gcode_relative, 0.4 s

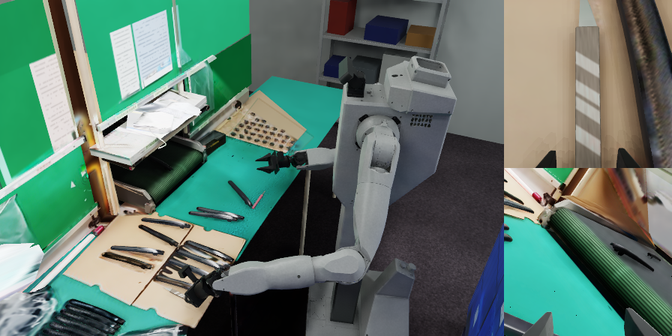R 491 -164 132, 89 44 7, 31 -74 60, 40. L 632 583 27, 60 -24 -77, -38 -92 -1, 33. Base. Camera 233 1611 1338, 13 -81 -56, -99 -16 0

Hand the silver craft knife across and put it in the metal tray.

T1 G91 G1 X0.0 Y0.0 Z0.0 A0.0 B0.0 C0.0 S39.5
T2 G91 G1 X0.6 Y-6.6 Z-6.8 A-0.4 B0.2 C0.0 S33.5
